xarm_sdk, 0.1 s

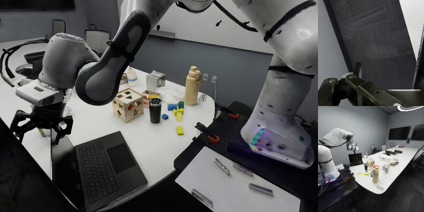R 520 565 226, 16 46 -87, -25 -83 -49, 88. Camera 3 593 605, 54 -64 -54, -76 -66 1
arm.set_servo_cartesian([519.9, 565.3, 225.9, -150.5, -1.1, -17.5])
arm.set_gripper_position(850)

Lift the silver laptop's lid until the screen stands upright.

arm.set_servo_cartesian([531.3, 591.5, 224.9, -150.0, 0.3, -19.5])
